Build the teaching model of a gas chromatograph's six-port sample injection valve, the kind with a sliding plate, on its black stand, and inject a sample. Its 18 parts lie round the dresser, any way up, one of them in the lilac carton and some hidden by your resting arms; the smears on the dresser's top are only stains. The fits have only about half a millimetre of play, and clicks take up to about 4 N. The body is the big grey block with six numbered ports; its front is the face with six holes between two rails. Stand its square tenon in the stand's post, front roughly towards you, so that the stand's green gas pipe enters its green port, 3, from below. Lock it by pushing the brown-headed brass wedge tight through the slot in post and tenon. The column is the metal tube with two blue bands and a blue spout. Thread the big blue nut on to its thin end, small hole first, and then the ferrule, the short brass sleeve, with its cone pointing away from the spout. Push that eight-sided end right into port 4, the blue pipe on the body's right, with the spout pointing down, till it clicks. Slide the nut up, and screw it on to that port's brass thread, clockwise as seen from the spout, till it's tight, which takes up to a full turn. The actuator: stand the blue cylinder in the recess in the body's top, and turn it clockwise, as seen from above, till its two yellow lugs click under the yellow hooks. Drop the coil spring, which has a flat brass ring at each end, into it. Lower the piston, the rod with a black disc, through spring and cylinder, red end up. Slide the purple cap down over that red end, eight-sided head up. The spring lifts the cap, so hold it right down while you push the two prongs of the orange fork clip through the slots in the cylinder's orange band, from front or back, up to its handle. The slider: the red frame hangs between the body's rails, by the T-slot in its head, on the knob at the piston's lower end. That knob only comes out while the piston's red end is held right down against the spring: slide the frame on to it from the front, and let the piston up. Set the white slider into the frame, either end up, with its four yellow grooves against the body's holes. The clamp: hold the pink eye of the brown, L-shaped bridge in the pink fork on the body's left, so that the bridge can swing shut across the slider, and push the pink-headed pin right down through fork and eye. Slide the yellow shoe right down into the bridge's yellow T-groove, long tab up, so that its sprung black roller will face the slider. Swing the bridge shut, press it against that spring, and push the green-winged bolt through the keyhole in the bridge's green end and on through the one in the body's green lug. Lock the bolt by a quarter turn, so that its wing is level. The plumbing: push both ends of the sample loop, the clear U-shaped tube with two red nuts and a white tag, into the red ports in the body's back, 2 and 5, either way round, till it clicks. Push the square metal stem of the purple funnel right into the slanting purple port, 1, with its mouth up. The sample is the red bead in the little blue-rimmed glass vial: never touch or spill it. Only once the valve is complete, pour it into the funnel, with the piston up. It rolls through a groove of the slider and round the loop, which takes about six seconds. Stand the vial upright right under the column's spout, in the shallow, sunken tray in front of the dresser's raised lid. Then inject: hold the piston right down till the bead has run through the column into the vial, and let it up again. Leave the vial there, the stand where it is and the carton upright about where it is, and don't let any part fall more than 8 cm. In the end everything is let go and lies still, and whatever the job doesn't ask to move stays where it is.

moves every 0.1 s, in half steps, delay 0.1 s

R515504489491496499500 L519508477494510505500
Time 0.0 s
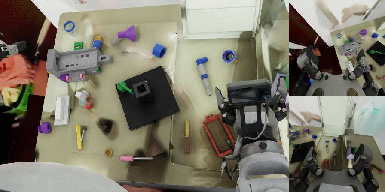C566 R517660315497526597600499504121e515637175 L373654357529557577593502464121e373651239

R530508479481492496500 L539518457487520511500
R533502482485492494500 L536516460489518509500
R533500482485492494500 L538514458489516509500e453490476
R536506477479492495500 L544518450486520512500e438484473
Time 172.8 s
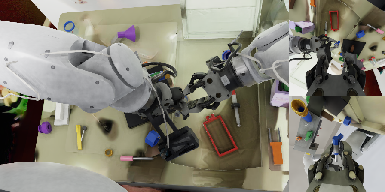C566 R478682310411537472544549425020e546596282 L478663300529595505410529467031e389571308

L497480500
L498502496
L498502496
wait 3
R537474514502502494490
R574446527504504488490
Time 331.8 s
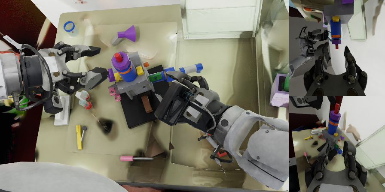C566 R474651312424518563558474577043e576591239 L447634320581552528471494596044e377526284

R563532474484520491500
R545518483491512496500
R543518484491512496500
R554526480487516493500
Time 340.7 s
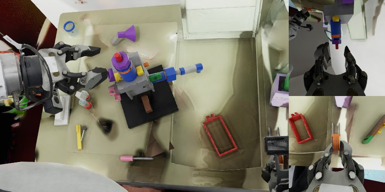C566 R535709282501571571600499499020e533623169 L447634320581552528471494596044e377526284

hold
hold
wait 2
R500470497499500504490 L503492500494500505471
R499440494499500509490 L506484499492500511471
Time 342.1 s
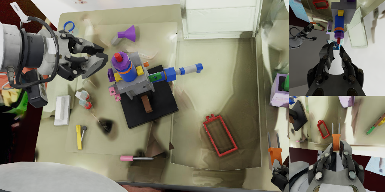C566 R532690275473574562591540492020e536613165 L450627319565574517472503596015e386515267

R494472488490502535490 L511490508496502519500
R489474495490500535490 L511494508496502519500
R484476498491498536490 L513498509496502522500
R482476504493496537490 L513502509496504522500
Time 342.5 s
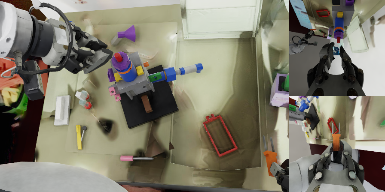C566 R528684273454568557577563487020e540611166 L452626320553584513472503596015e393514264

R480478508494496535490 L513504509498504520500
R477478511494496535490 L510514510497502518500
R474476508493496537490 L508522506495502516500
R476478510493496537490 L508536503495502514500
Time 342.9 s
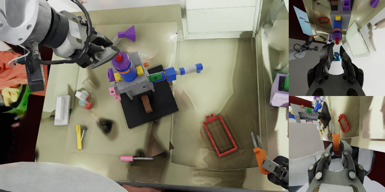C566 R523679274435555552557581485020e546613171 L453628321540591509474502596015e401515264

R476478510493496537490 L508546503497502510500
R476478510493496537490 L504532501498500506500e494514533
R476480510493496537490 L503510500e475504524
R476482510495498538490 L504496501
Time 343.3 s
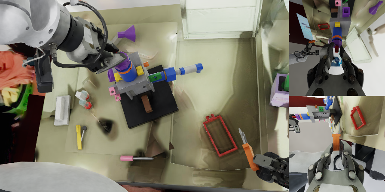C566 R517674275420537548533593482020e550616177 L454635322534594507474502597015e404518268

R477482508495498538490 L503498500
R477482508495498538490
R479482509495500538490
R480484508495500538490e514512528 Le486502509
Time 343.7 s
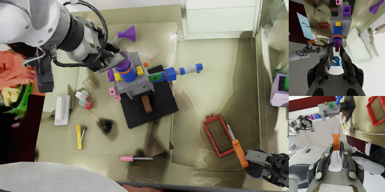C566 R512669277412515545506598479019e552621182 L454634322534594507474502597015e402518269

R480484508495500538490e516510529 Le485502511
R479486505494498535490
R478484506495500538490
R477484508496502539490
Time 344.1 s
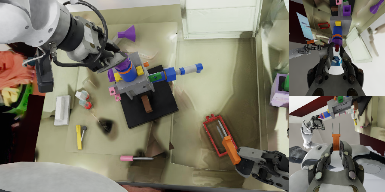C566 R507665278411492545479594475019e553625187 L454634322534594507474502597015e400518270

R477484508496502539490e494526523
R476480510495502541490e495522524
R473482507493498537490
R471478509495500538490
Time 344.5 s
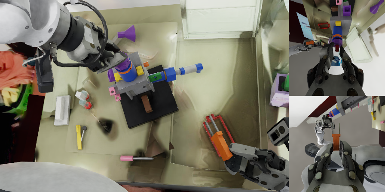C566 R502661279417469546453584472019e550631190 L454634322534594507474502597015e400518270

R469474509493504540490
R463472510493504540490
R460470511493504540490e470522501
R459466512493504540490e470520501
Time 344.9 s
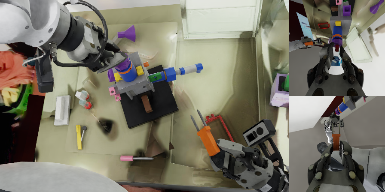C566 R496655281430449550431566469019e543637191 L454634322534594507474502597015e400518271

R455466512492504539490
R451466514491504540490
R448468517491504540490
R442474522489506539490 Le491502506
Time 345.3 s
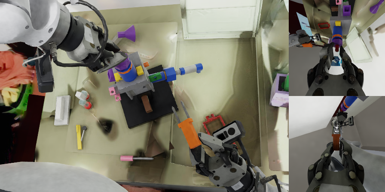C566 R487649284447435555415542468019e534641190 L454634322534594507474502597015e400518271

R437478526490506537490 Le491502506
R458486517494504525490
R460492521492504521490
R451496526491504523490
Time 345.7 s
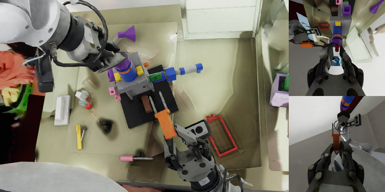C566 R477645288464429560407521469019e523646190 L454634322534594507474502597015e399518271

R444492526492502524490
R470496518495502514490
R480498518496502509490
R479502522496502509490
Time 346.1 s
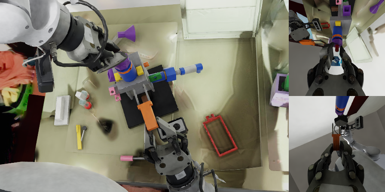C566 R468644292473428564405508469019e514649192 L454634322534594507474502597015e399518271

R476500522496502509490
R482500519497502508490
R485500514498502506490
R488500513496502505490
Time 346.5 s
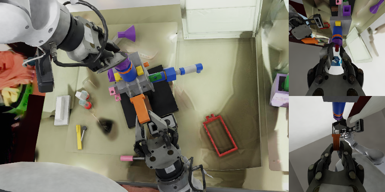C566 R464644296478428566405502470019e509650194 L454634322534594507474502597015e399518271

R489500512
R490500510496500505490
R490502510
R491502509499500504490
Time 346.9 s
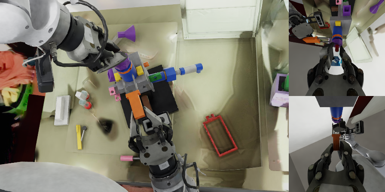C566 R462643298480428567405499470019e507651196 L454634322534594507474502597015e399518271

R495502506
hold
hold
hold
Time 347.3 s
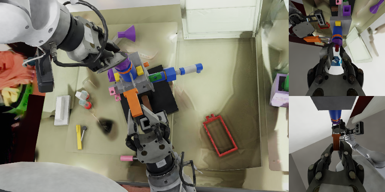C566 R461644299481428567405497470019e506651197 L454634322534594507474502597015e399519271

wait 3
L502506501502502501500
L502512501503506500500
L503514500
L498516499
L498512499
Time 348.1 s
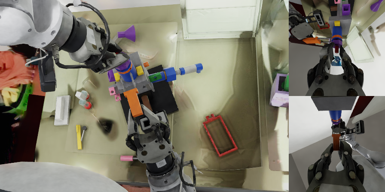C566 R461644299481428567405497470019e505651197 L455636322535593508477501597015e400519272

L497506498
L497504498
L498502499
L497502500
L497502498
L497502498
L498502499
L498502499
L498502499
L497502498
L497502498
L498502499
L498506499
L497510500
L497508500
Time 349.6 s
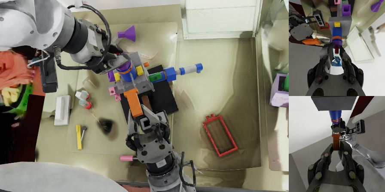C566 R461644299481428567405497470019e505651197 L455637322535593508477501597015e400520273

L498504499
L498504499
L498504499
L498502499
L497502498
L498504499
L498504499
L497502498
L497502498
L498504499
L498504499
L498502499
R500502503498502499490 L498502499
R501504506 L498504499
R502504504 L498504499
L498502499
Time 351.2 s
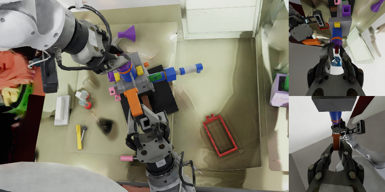C566 R461644299481429568404497471019e505651197 L455637322535593508477501597015e400520273

L498502499
L498504499
L498504499
L498502499
L498502499
L498504499
L498504499
L498502499
L498502499
L498504499
L498504499
R499500502 L498502499
R498500506497502500490 L498502499
R497500508 L497504498
R498498506 L497504498
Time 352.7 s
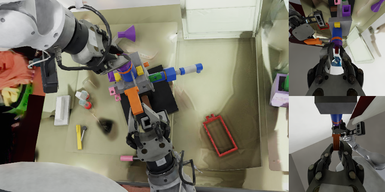C566 R461645300482430569404497472019e505651197 L455637322535593508477501597015e400520273

R497498508 L498502499
R496500512 L497502498
R497498508 L497504498
R498500503 L498504499
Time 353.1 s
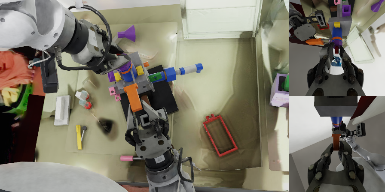C566 R461644302482429569404497472019e504652198 L455637322535593508477501597015e400520273

L497504498
L497504498
L497504498
L497504498
L497504498
L497502498
L498502499
L498502499
L497502498
L497502498
L498502499
R497500508 L498502499
R495500516 L498502499
R493500520 L498502499
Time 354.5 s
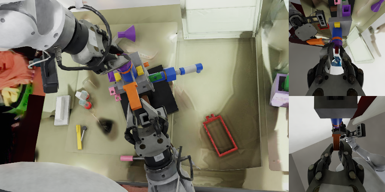C566 R460644303482430569404497472019e504652199 L455637322535593508477501597015e400520273

R494498518 L498502499
R494498518 L498502499
R495498516 L498502499
R496498512 L498502499
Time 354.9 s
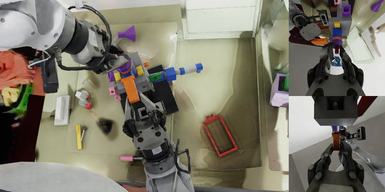C566 R459644307482430569404497472019e503653202 L455637322535593508477501597015e400520273

R496498512 L498502499
R495498514 L498502499
R496498512 L497502498
R498498506 L497502498
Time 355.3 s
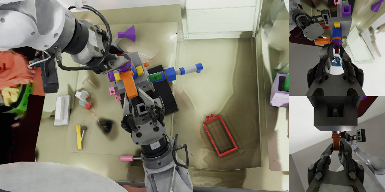C566 R458644309482430569404497472019e502654204 L455637322535593508477501597015e400520273

L498502499
L498502499
L497502498
L497502498
L498502499
L498502499
L497502498
L497502498
L498502499
L498502499
L498502499
L498502499
R500500500501500498514 L498502499
R500500500501500498512 L497502498
R500500500500500500509 L498502499
